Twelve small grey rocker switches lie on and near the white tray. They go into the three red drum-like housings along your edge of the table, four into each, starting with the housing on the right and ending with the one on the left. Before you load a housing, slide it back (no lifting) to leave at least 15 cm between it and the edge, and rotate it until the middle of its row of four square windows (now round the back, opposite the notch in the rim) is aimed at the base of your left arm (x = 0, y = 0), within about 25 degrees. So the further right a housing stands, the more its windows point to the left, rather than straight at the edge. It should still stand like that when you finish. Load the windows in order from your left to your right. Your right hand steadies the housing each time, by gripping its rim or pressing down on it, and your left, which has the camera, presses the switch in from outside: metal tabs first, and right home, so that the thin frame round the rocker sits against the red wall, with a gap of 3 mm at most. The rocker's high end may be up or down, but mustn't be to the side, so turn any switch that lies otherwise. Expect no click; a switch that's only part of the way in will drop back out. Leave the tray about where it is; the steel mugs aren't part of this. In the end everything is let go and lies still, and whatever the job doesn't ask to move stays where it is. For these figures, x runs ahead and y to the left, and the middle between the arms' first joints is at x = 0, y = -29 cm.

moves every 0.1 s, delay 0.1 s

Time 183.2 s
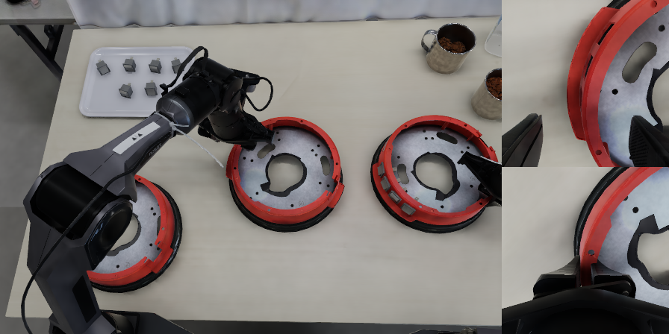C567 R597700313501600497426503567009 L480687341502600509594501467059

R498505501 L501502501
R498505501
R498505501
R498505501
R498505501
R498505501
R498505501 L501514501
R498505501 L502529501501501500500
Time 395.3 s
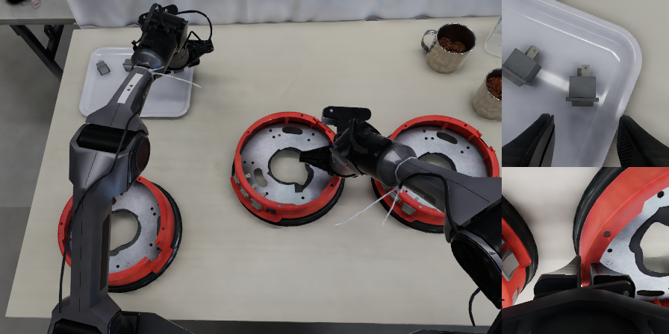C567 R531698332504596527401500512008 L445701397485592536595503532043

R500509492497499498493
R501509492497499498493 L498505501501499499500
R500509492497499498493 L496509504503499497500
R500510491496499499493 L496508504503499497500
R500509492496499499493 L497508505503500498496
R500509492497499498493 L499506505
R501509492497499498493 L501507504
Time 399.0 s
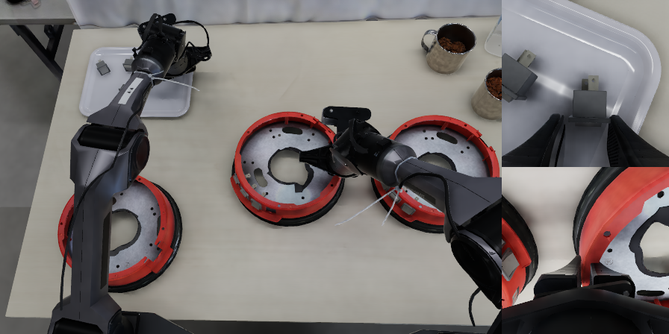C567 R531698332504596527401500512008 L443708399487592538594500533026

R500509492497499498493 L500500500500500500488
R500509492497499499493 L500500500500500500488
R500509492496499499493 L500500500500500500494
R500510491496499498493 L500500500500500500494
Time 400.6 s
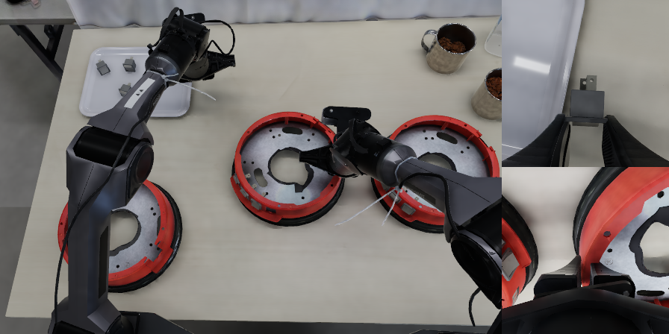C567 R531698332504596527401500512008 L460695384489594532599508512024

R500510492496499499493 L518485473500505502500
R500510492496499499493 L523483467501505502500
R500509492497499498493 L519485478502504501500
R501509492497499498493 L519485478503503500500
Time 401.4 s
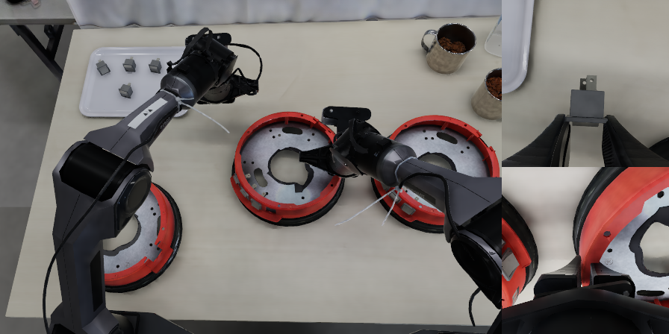C567 R531698332504596527401500512008 L471688366489594532599510505024

R501509492497499498493 L515485472504499498500
R501509492497499498493 L516484465505498497500
R500509492497499499493 L514486476505498497500
R500510492496499499493 L513487475505498496500
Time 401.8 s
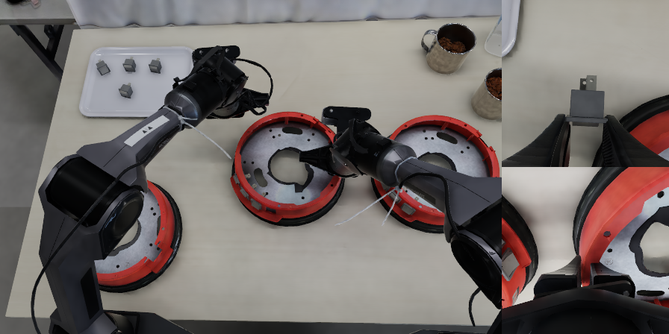C567 R531698332504596527401500512008 L476685356491594534599508507024

R500509492496499498493 L511488471505497496500
R500509492497499498493 L512487463505497495500
R500509492497499498493 L510489475504498496500
R500509492497499499493 L510491474504499496500
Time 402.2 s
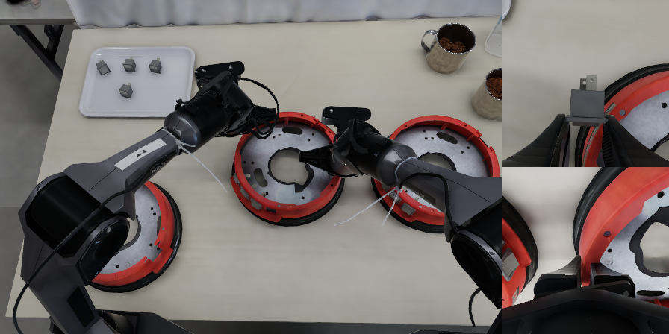C567 R530698332504596527401500512008 L479682346493593536599503511024

R500510491496499499493 L510493469504499496500
R500510491496499498493 L511494461504499495500
R501509492497499498493 L509494473504499496500
R501509492497499498493 L508497473503501496500
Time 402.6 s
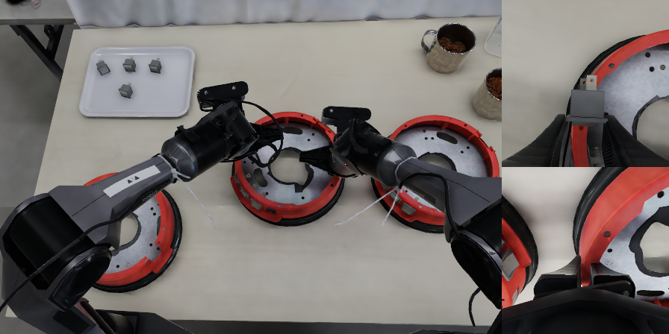C567 R530698332504596527401500512008 L482681335496592538599500512024

R500509492497499499493 L508499469503502496500
R500510491496499499493 L510500461502504496500
R500509492497499498493 L509499473502503497500
R500509492497499498493 L509501473502505498500
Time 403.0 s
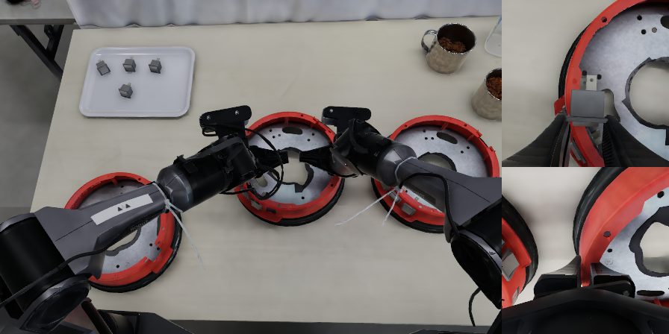C567 R531698332504596527401500512008 L485682324499592539599497510024

R500509492497499498493 L510504469501507499500
R500510491496499499493 L512507462501509499500
R500510491496499499493 L514509460500512500500
R500509492497499498493 L514511460500514501500
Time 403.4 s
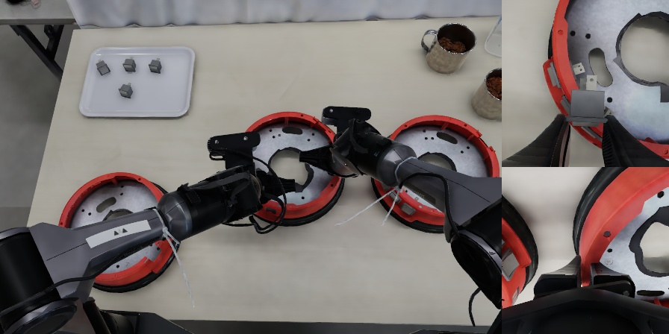C567 R531698332504596527401500512008 L488684313503592538600497501024

R501509492497499498493 L514512461500515502500
R500509492497499498493 L512516467500513502500
R500509492496499499493 L509517473501511502500
R500510491496499499493 L507517480501509501500
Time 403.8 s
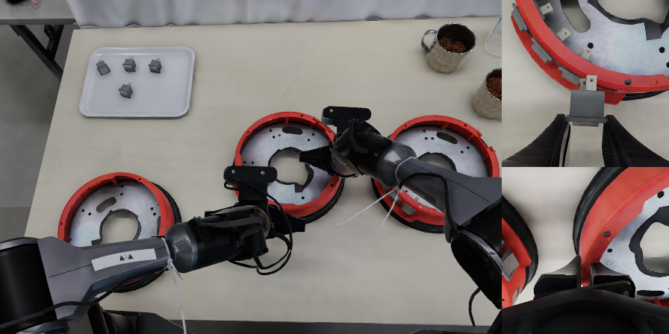C567 R531698332504596527401500512008 L492689302506593537599499486024

R500509492497499498493 L505517484501508502500
R501509492497499498493 L503513489500505502500
R500509492497499498493 L502512496500503501500
R500509492496499499493 L502512501
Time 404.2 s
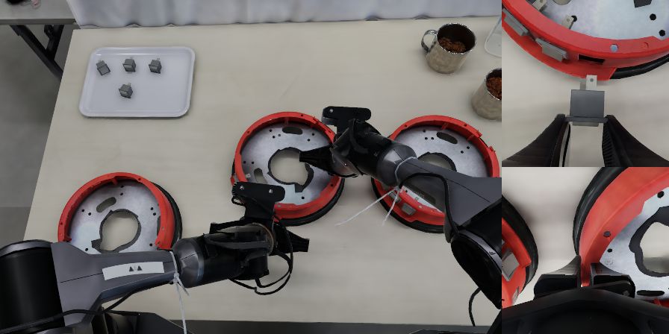C567 R531698332504596527401500512008 L493693298507593536598500481024

R500510492496499499493 L502513503
R500509492497499498493 L501512504
R501509492497499498493 L500511504
R501509492497499498493 L499509504
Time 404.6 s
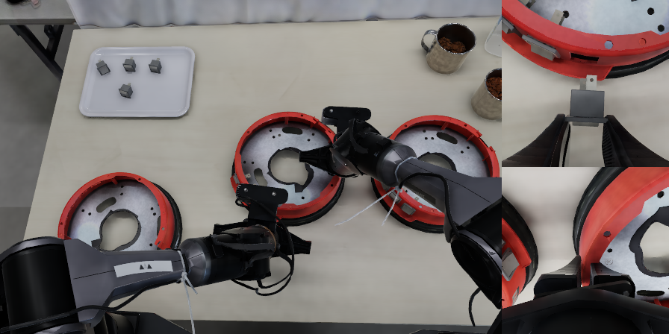C567 R530698332504596527401500512008 L494696298508593536598500479024

R500509492497499499493 L500506505
R500510492496499499493 L500504507
R500510491496499498493 L500503506
R500509492497499498493 L501502504
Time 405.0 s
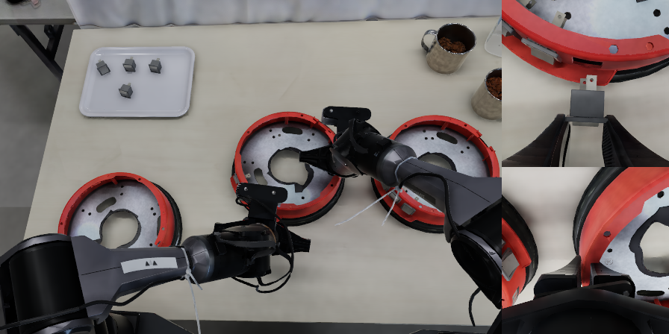C567 R531698332504596527401500512008 L494697299507593536598500480024

R500509492497499498493 L502501502
R500510492496499499493 L502501502
R500509492497499499493 L502501502
R500509492497499499493 L502501502
R500509492497499498493 L502500502
R500509492497499498493 L501500501
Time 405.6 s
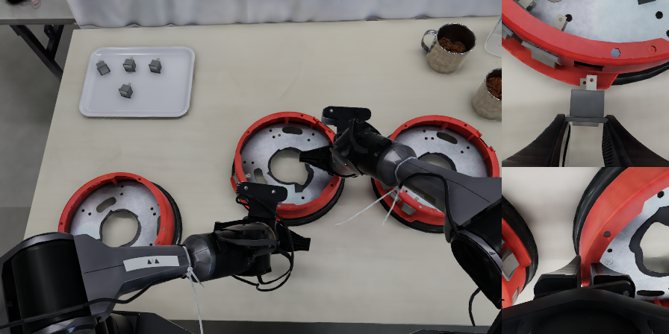C567 R531698332504596527401500512008 L494698300507593536598500480024

R500510491496499499493
R500509492496499499493
R500509492497499498493
R500509492497499498493
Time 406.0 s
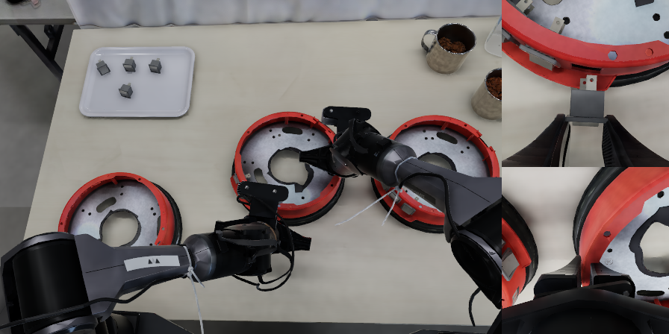C567 R530698332504596527401500512008 L494698300507593536598500479024

R500509492497499498493
R500509492496499499493 L499499502498500500500
R500509492496499499493 L498498503496500500500
R500509492497499498493 L499498503496500500500
R500509492497499498493 L500499500497499500500
R500509492497499498493 L500500500
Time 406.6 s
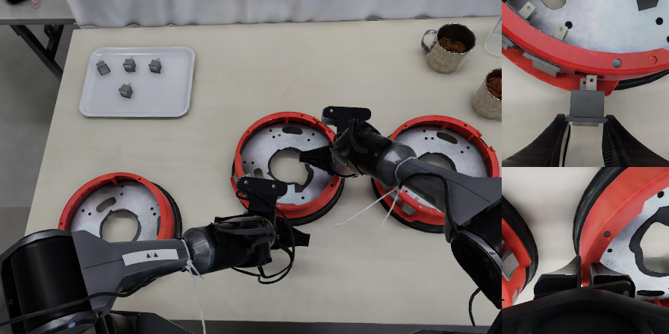C567 R530698332504596527401500512008 L494697301508594533598500479024

R500509492496499499493 L500500502
R500510492496499499493 L500500503
R500509492497499498493 L500500503
R500509492497499498493 L500501502
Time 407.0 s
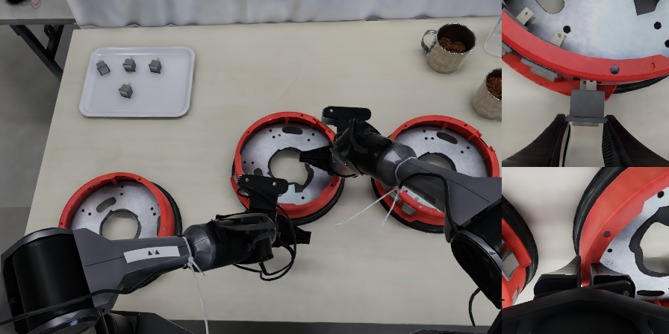C567 R531698332504596527401500512008 L495697302507594533598500479024

R500509492497499498493 L500502502
R500509492496499499493 L500502501
R500510491496499499493
R500509492497499498493
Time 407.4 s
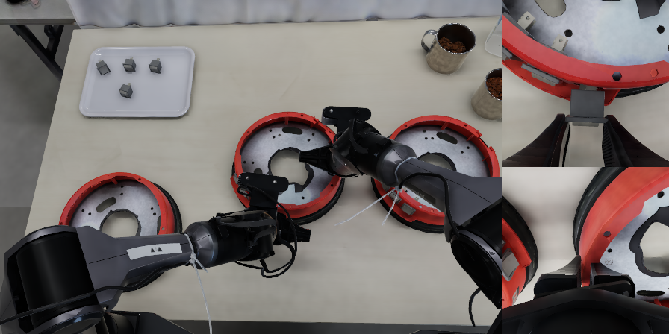C567 R531698332504596527401500512008 L494698303507594533598500479024

R501509492497499498493
R500509492497499498493
R500509492497499499493
R500510491496499499493
R500509492496499498493
R500509492497499498493
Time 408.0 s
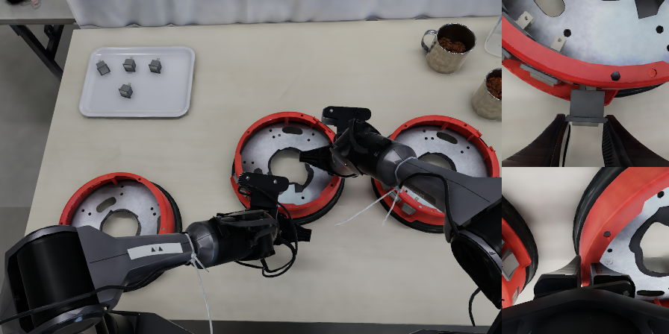C567 R531698332504596527401500512008 L495698303507594533598500480024

R501509492497499498493
R500509492497499499493
R500510492496499499493
R500510492496499498493
R501509492497499498493 L500501501500499500500
R500509492497499498493 L501502501499497500500
R500509492497499499493 L501501501499497500500
R500509492496499499493 L501500501
R500509492496499498493 L501499500
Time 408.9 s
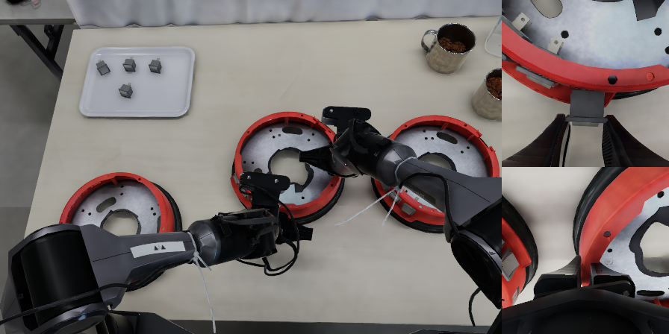C567 R531698332504596527401500512008 L495698303507594532598499481024

R501509492497499498493 L502498500
R501509492497499498493 L503497499
R500510492497499498493 L504496499
R500510491496499499493 L504496500
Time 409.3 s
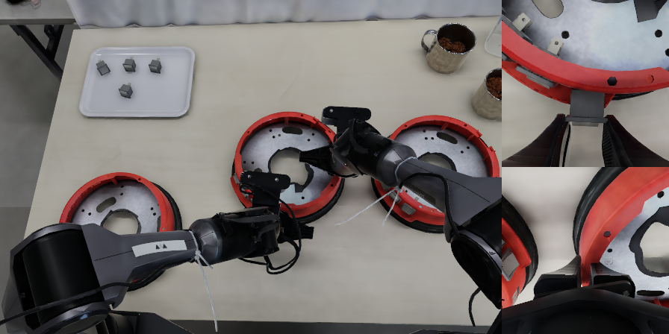C567 R531698332504596527401500512008 L495698303506595532598500482024

R500509491496499499493 L504495500
R500509492497499498493 L503496502
R500509492497499498493 L503497503
R500509492497499498493 L502498504
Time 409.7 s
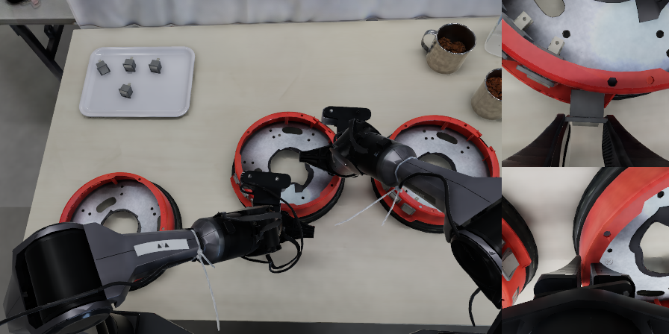C567 R531698332504596527401500512008 L496698303505595531599500483024

R500510492496499499493 L501499505
R500510491496499499493 L502500505
R500509492497499498493 L502500506
R500509492497499498493 L502500504503503498500
